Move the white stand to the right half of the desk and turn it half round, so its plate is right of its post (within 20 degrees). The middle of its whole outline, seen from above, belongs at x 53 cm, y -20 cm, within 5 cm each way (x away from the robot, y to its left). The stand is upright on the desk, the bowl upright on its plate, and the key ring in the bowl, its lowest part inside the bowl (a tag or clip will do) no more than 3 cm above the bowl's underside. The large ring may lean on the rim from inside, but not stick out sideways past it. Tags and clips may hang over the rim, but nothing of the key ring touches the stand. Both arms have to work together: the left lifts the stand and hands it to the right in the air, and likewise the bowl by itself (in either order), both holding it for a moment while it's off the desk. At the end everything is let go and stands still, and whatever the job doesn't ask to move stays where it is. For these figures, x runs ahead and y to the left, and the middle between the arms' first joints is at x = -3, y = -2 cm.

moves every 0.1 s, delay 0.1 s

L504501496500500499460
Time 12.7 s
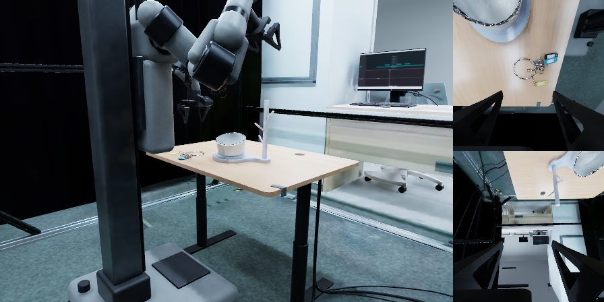C512 R536471506559562551434500575089e495489419 L465540592498600501426499432089e391452596

L506504490499501498460
L516507481498502495469
L523510473497503492489
L526511469497503491500e517514505
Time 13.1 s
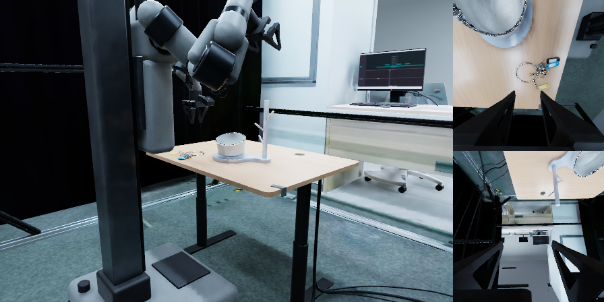C512 R536471506559562551434500575089e495489419 L471541588505600502425505434044e394454597

L525511468497503491500e519513505
L524509474498503492500
L525508475498503492500
L522511473498502493500
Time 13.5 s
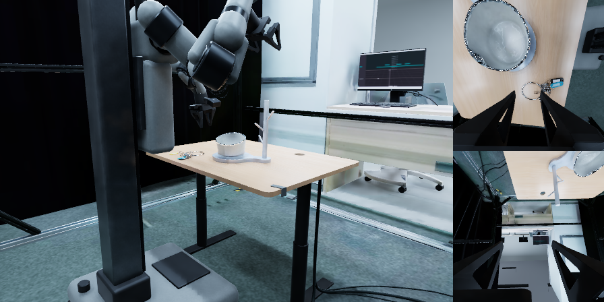C512 R536471506559562551434500575089e495489419 L481544578518598499423513438044e400461598

L521511474498502493500
L513508483498501496500e513507501
L510507488499501496500e512502501
L511504489499502496500
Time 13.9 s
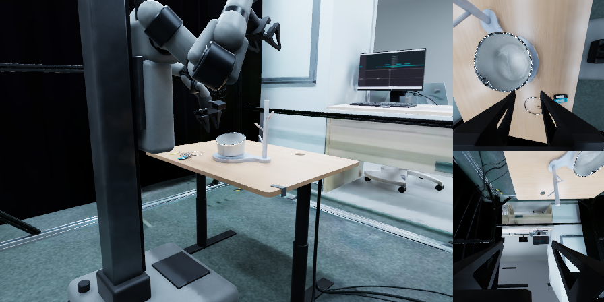C512 R536471506559562551434500575089e495489419 L488546572526597499424519438044e404467599

L512504485498502496500
L508505487498501498500
L505506489498501499500
L504505492499500499500
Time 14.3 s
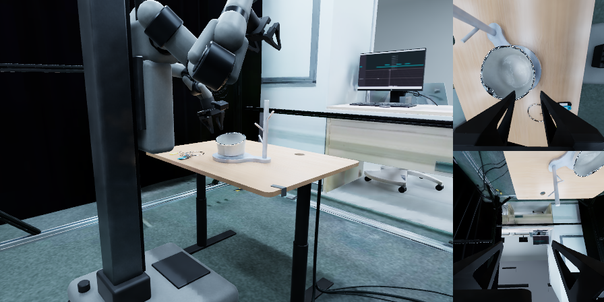C512 R536471506559562551434500575089e495489419 L493547567530595496423522440044e408468599

L503505494499500499500e507498500
L502505493e507496500
L502503494499501499500
L504502494
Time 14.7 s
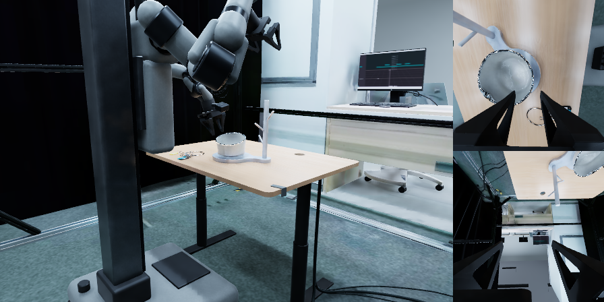C512 R536471506559562551434500575089e495489419 L494548566532595496423523440044e409468599

L504503495
L502503496
L500503496
L498503498
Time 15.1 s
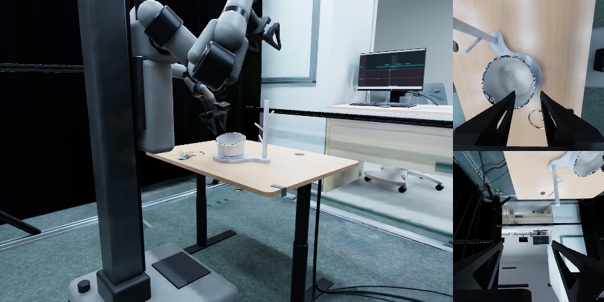C512 R536471506559562551434500575089e495489419 L495548565533594496423524441044e410469599

L498503498e501497500
L498503498e501497500
L499502498
L500501498
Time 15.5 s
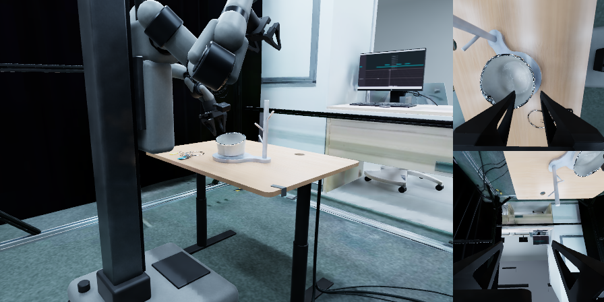C512 R536471506559562551434500575089e495489419 L495548565532595496423524440044e411468599

hold
hold
hold
hold
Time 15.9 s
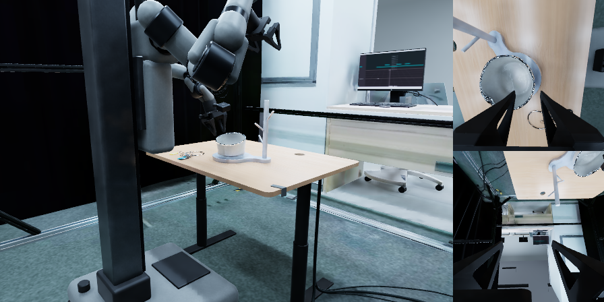C512 R536471506559562551434500575089e495489419 L495549564532595495423523440044e411468599

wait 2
L499502499500500499500
L497505498
L496513496
L496520495
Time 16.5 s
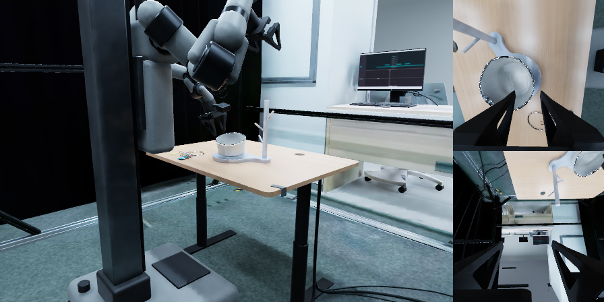C512 R536471506559562551434500575089e495489419 L494550564533594495423524440044e411470599

L500526496
L506526494
L508525495500501499487
L507523495500501499487
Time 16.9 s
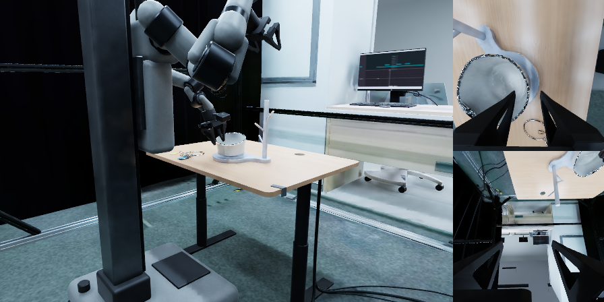C512 R536471506559562551434500575089e495489419 L495561563532594495424523440040e413475598

L506516497500501499492
L505510497
L503505498500500499469
L502503498500500500469
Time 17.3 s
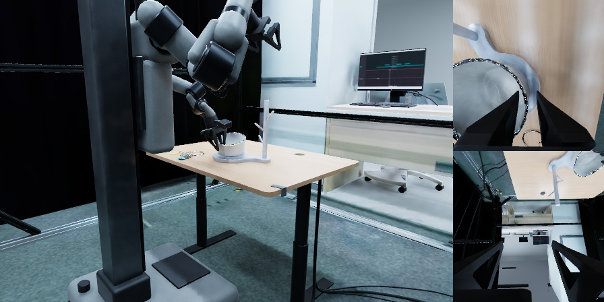C512 R536471506559562551434500575089e495489419 L496565562533594495423524440018e415479597

L501501499500500500482
L500501499500500500492
L500501499500500500492
L500501499500500500492
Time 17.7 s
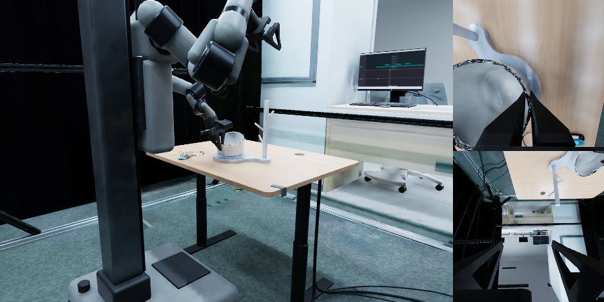C512 R536471506559562551434500575089e495489419 L497565562533594496424524440008e415479597

hold
L500500498
L500495498
L500491498
L498486502
L499481506
L495482520501501500492
L492486529
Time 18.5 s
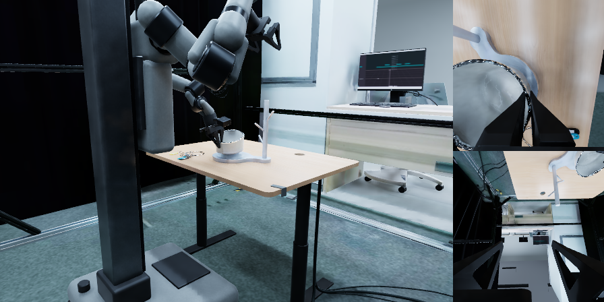C512 R536471506559562551434500575089e495489419 L495561563532594494423523441008e412476598

L489491537501501499492
L487495538
L490496535502501499492
L490496538503501499492
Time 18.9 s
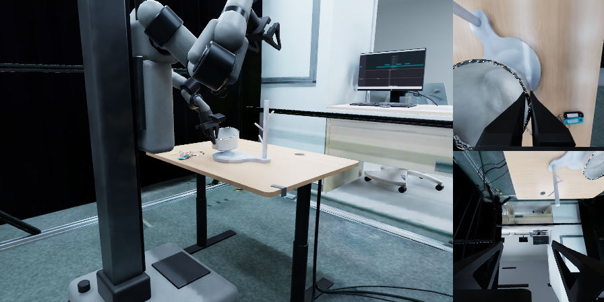C512 R536471506559562551434500575089e495489419 L488561575531595493422521441008e405468599

L490495538502502498492
L491495536
L489496538
L489496538502501499492
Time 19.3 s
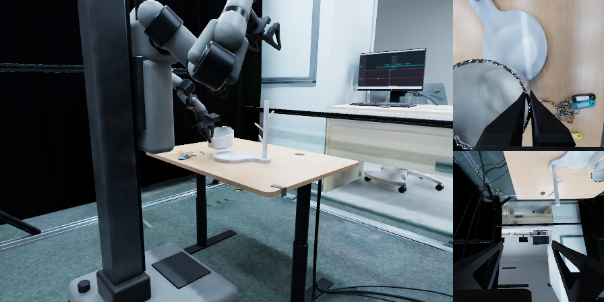C512 R536471506559562551434500575089e495489419 L483562586532594492421522443008e399462598

L490495535
L490495536502502499492
L489495538502502499492
L490495535
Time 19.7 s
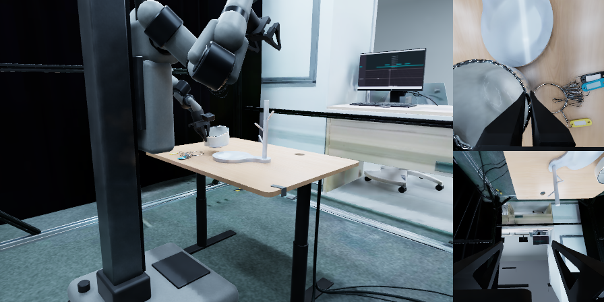C512 R536471506559562551434500575089e495489419 L478562600533594491420523445008e395459597

L489498534502501500492
L490501528
L493500523
L495503518
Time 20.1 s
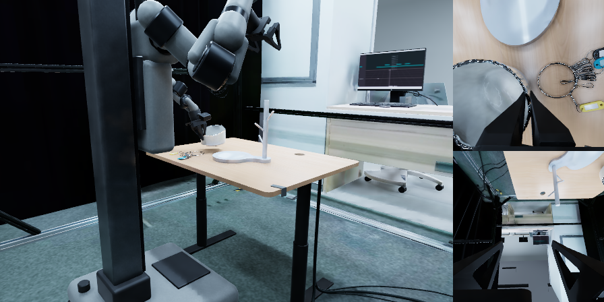C512 R536471506559562551434500575089e495489419 L474563609532594491419522445008e393458597

L497506514
L499505509
L502504505
L505503502
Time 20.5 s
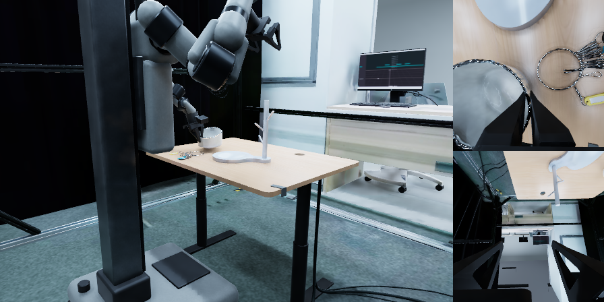C512 R536471506559562551434500575089e495489419 L470567613530595492420521445008e393460597

L507502501501502498492
L506500502
L506499505
L506499506
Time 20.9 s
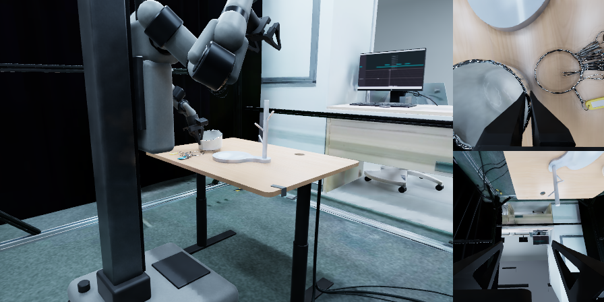C512 R536471506559562551434500575089e495489419 L471569612530595491419521446008e394462598

L506499504
L505500502
L505500502
L504501502
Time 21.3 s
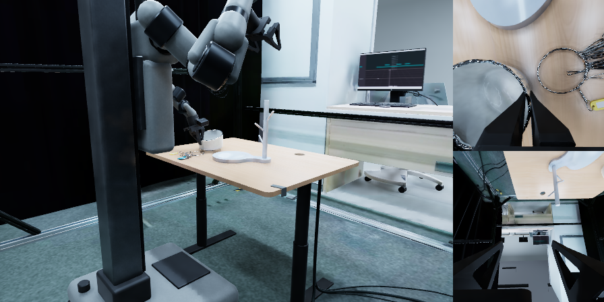C512 R536471506559562551434500575089e495489419 L472569613531595492419522446008e394462598

L503501501
L502501501
hold
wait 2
R503503500501500502500 L501501500501500500528
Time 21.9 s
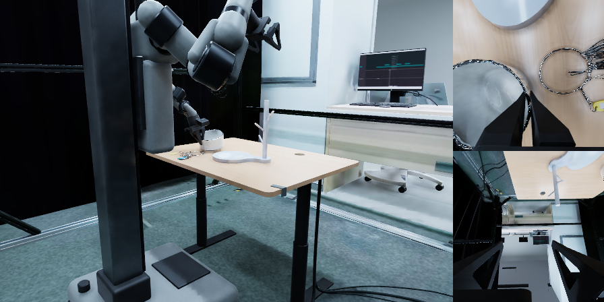C512 R536471506559562551434500575089e495489419 L472569613532594492419523446008e395462598

R507507500503500504500 L501501500501500500528
R515515501506500508465 L500498500500500500523
R522520500508501512465 L498494502500500500506
R525522500509501514479 L496486502
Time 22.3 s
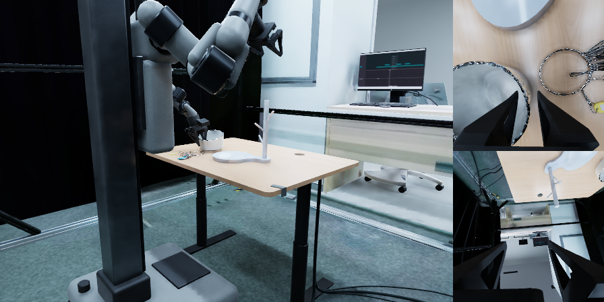C512 R542479507550566556435486574053e494492420 L473569613532594492419523446034e394461598

R527521499511501514500 L494480502
R520515499508501510500 L496480504
R520515499508501510500 L497478499501501501510
R522518501510500512500 L499474493501502502510
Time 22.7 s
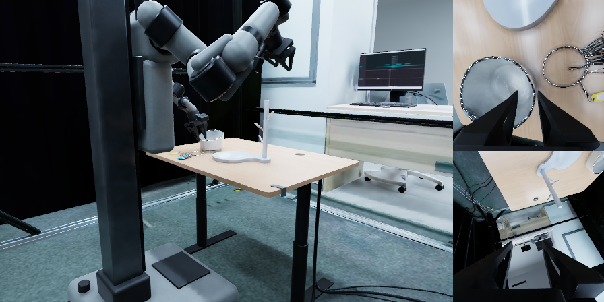C512 R549485508540567563438469572054e494496421 L472563614533594494418525448038e392457597

R522518498508501510500 L502475495501501502506
R520514499508500510500 L509476494502502503500
R522516500509500511500 L514475487503503504500
R522518499507501510500 L517476484503504503500
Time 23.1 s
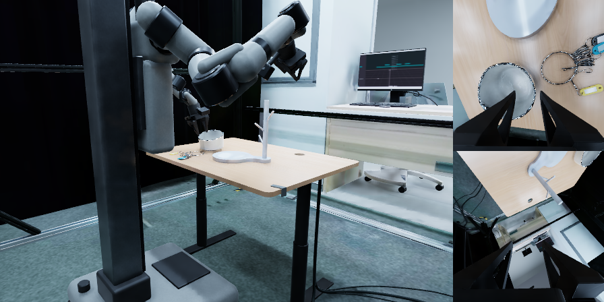C512 R559494508529565570446451568054e496498423 L475553610529595495416523450043e392453596

R518514500507500509500 L520477483503504503500
R520514500508500511500 L520479482504505504500
R522518499507501511500 L523478479504506503500
R522517500507500510500 L524476480504506503500
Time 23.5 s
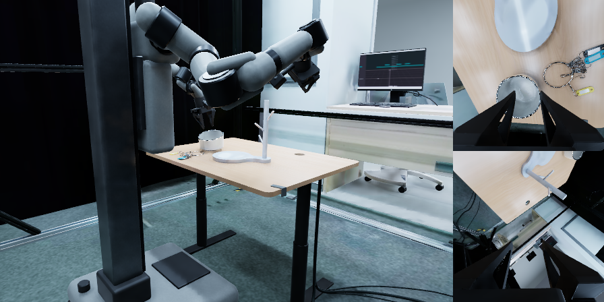C512 R567502507520562576456436563054e500499425 L483545604526597499413523456043e395450596

R522516501508500511500 L523476481504505504500
R522516500508500511500 L523477481504505504500
R521515500508500510500 L523477479504506504500
R523515500508500510500e518488506 L523477479504506504500
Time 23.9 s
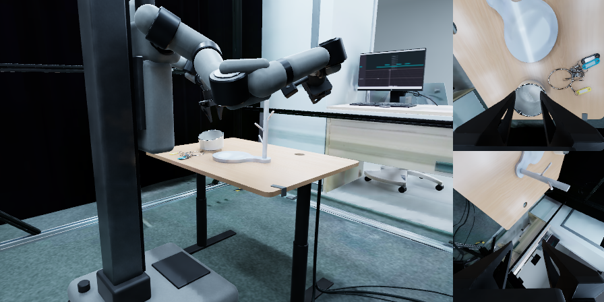C512 R575510508510555583468423555054e505498428 L492537597520598502409520463043e402449597

R523514500507500510500e520485506 L523477480504505503500
R521513500506500509500 L523476480505505503500
R520510501506501508500 L523476479505506504500
R518509500506501507500 L524476479504506504500
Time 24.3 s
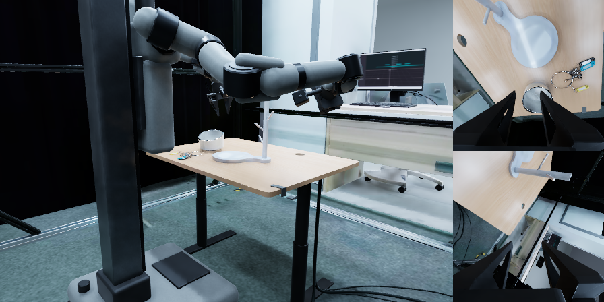C512 R582517508503549587481415548054e512494431 L501529589516598507406517470043e411447598

R513505500505500505500 L523477480504505504500
R509501501504500503500e511488505 L522477482505504504500
R507500502503500502500e509486502 L523476483505505503500
R507501499 L524475482505505503500
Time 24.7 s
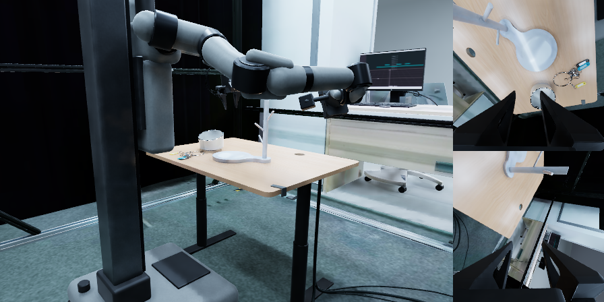C512 R585520509499544590486411543054e516492434 L509521581511599510403513478043e422444596

R505497498 L523475482505505504500
R503497499 L523476481504505503500
R502499499 L525478480505505503500
L525481480505504504500
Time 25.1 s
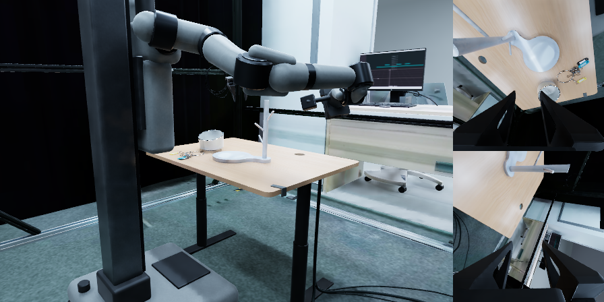C512 R586520508499544590486411543054e517490434 L518514574507599515402510484043e433441593

R502499499 L524483480504505504500
Re502493498 L525486479504505503500
Re502493498 L526491480505505504500
L525492478504505504500
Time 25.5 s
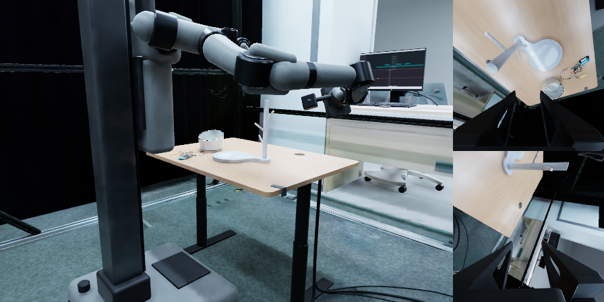C512 R587519508501544590485411543054e518489434 L529509567503598521401505490043e445439587

R498503501 L515493484503504502500
R498503501 L511495489502502501500e514489484
R498502500 L511497491502502502500e514488482
R499501500 L513496490502502502500
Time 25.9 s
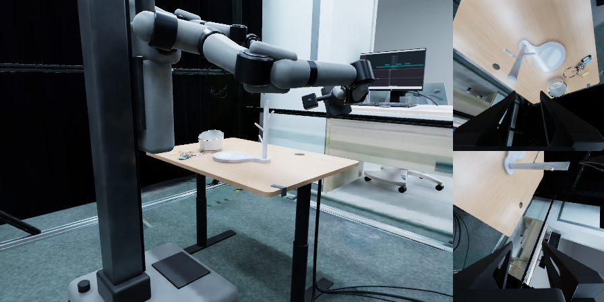C512 R587520508500544590486411544054e518488434 L535507563502597524400504493043e452438581

L510498488502503502500
R500497502 L506499491
R500498502 L504499495
R500498501 L503499495501501502500e506490488
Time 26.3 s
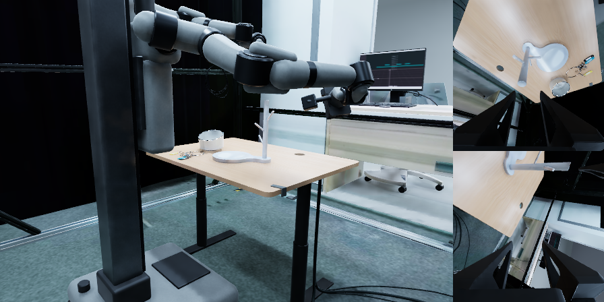C512 R587520508500544590486411544054e518489434 L539507559502597525400503496043e457436576

L503498496e505489487
L504497495
L504498496501501500500
L503499495
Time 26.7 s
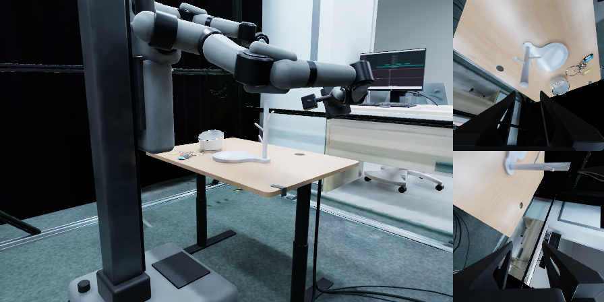C512 R587520508500544590486411544054e518489434 L541507558500597526400501497043e459434573

L502498497
L501498498e501493493
Le501493494
L500498500
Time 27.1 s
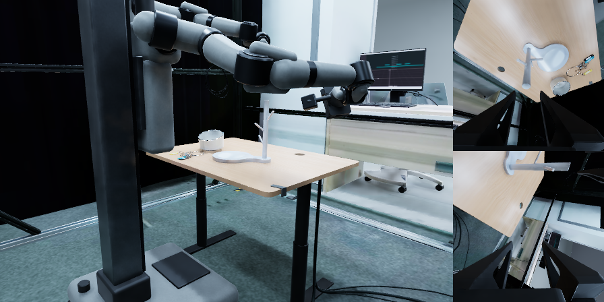C512 R587520508500544590486411544054e518489434 L542506558501596526400502497043e459434572

hold
hold
hold
L499503501
L499507503
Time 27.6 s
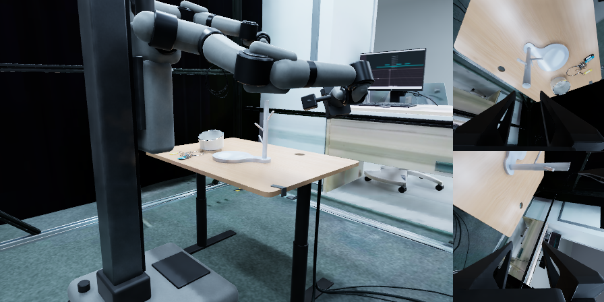C512 R587520508500544590486411544054e518488434 L542506557501596527400501498043e459434572

L500516506500500501500
L500523509
L500528509500500501494
L501527508500500501494
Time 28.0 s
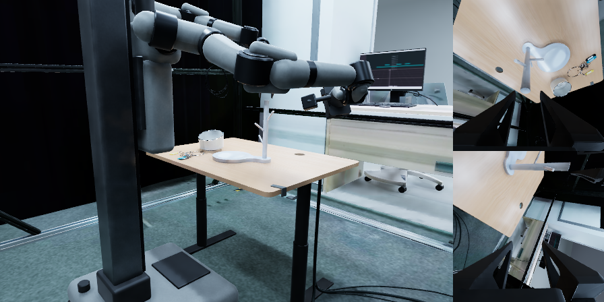C512 R587520508500544590486411544054e518488434 L541514560499597526400500497042e460436572

L501520505
L500516503
L501510502
L502506502
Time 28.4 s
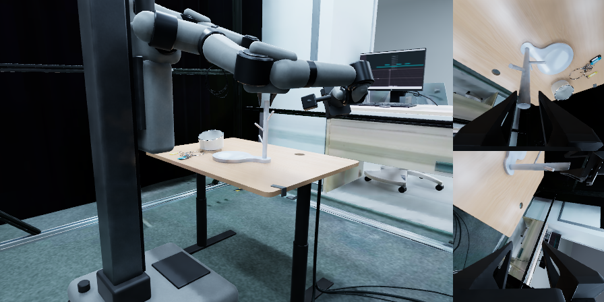C512 R587520508500544590486411544054e518488434 L541520562498597526400499497038e461440573

L502503501501501499462
L501501500501501499462
L500501500500500500476
L499501501500500500480
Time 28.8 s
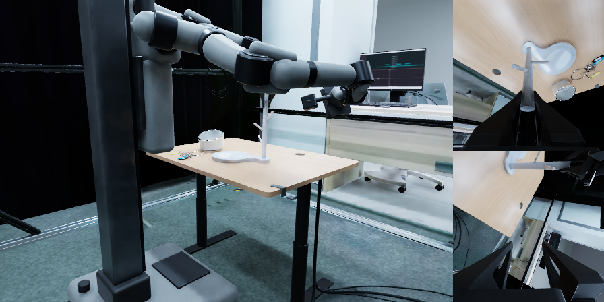C512 R587520508500544590486411544054e518488434 L542521562499596526400500497020e461440573

L499501501500500500480
L499501501500500500480
L500502500
L500501499
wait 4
L500498501
L500495500
R497500502499499503500 L500488499
R493500505498498506500 L499483500
R487502509495497510500 L498481501501505500490
R484499512493496512500 L497479502501508500490
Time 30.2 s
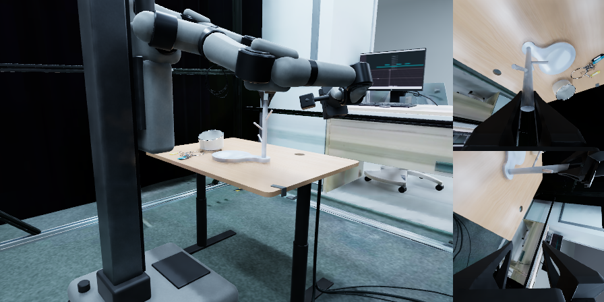C512 R582521511492546588495411546054e520483434 L541517561501596527400500503020e459438574

R481498514491496514500 L493485501500513500490
R479495516491495515500 L491489502500516500490
R479494517492494515500 L491492503501518499490
R480492517492495515500 L493491505502519498490
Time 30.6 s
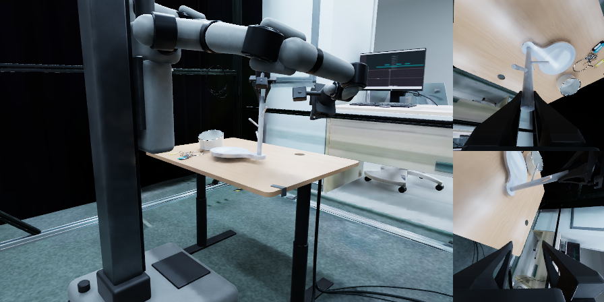C512 R573522517476553581510418556054e523474436 L537516560504597525403498523020e454435577

R481491518493495515500 L492491504501520498490
R480492519494495516500 L492492503501520499490
R481493520494495516500 L491493504501520499490
R479495520493494516500 L491492503501520498490
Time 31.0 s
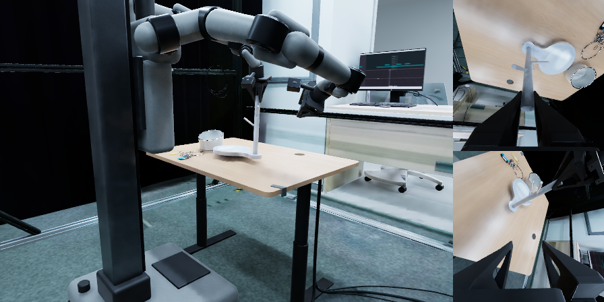C512 R563521523458553573525429566054e526469441 L532516559511597522414498551020e448433581

R479495520493495515500 L492491503501519498490
R479496520493495516500 L492491504501519498490
R477497519493494517500 L492492503501520498490
R475497521493494517500 L492493503501520499490
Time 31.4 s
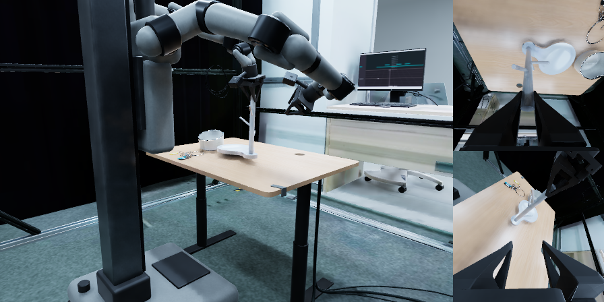C512 R555520530441548565536444575054e528470446 L528515559517597517432500574020e443431583

R475498520493494517500 L492492503502520499490
R473497520493494517500e502512508 L493492502501520498490
R473497521493494517500e502513509 L493491502501520498490
R473499520493494517500 L493491502501519498490
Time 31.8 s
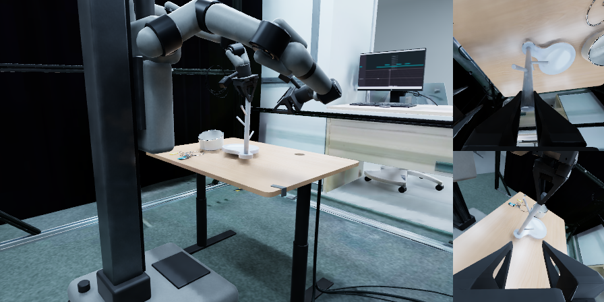C512 R545518538426539555542462583054e529473450 L523515558521597511457499590020e440430585

R474500519493494518500 L494491501501519498490
R472498519493493518500 L494491501501520498490
R475495520494494516500 L494492501500519498490
R478496517495495513500 L494493501500516498490
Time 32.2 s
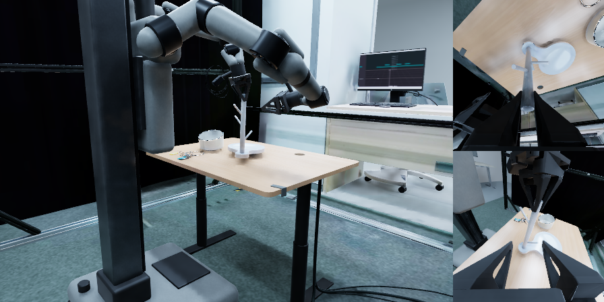C512 R536519544415525547544483588054e529477454 L519514558524597504484499599020e437430586

R483497513496495510500 L496494501500512498490
R486498510497496509500 L498493501501511499490
R489498509498497508500 L498493501501511499490
R490500507498497506500 L499493501500509498490
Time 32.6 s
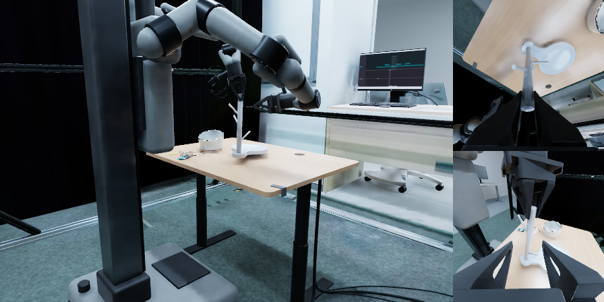C512 R529518549410515541541493591054e530480457 L516514557524597500502499600020e436432587

R493500506498498505500 L500494501500507498490
R496501504498499504500 L500494502501505498490
R497500503498499503500 L500494502501506498490
R497500503 L500493501500508498490
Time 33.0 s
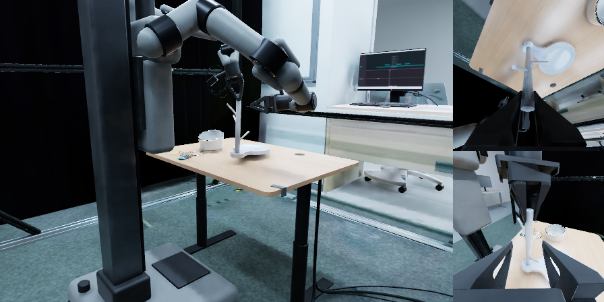C512 R527518550409511540540498592054e530481459 L514514557524597497512500599020e435433588

R497500503499499502500 L499494501500509499490
R497500503 L500494501501507499490
R498500502 L500494501501506498490
L501494501500505498490
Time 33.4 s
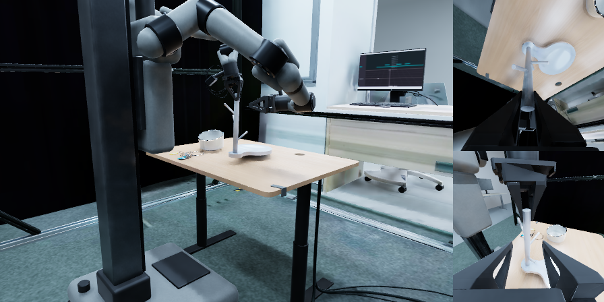C512 R526518551408509539539499592054e530481459 L513514556523597495523500597020e434434590

L502494502500503498490
L503495502
L504494502
L505493502
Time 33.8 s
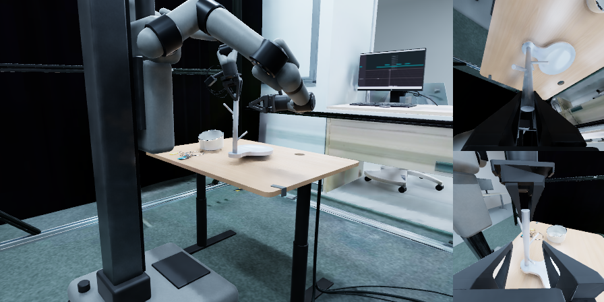C512 R526518551408509539539499592054e530481460 L512514556523597493525501597020e434435590

L505493502
L503495502
L501497502
L501498502
